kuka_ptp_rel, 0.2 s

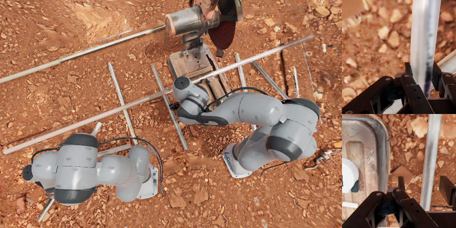R joints 40 -9 4 -144 -1 133 35, 322 3 178, 0 -3 -100, -19 98 -3, 50. L joints 62 7 14 -148 -11 152 127, 103 730 58, 5 -5 -100, 64 77 0, 28. Camera -36 133 1264, 29 -6 -96, -19 -98 0

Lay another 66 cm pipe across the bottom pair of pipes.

R: GRIP(50.2)
L: PTP_REL {A1 -0.09, A2 0.05, A3 0.09, A4 0.02, A5 -0.04, A6 0.03, A7 0.03}
L: GRIP(0.0)
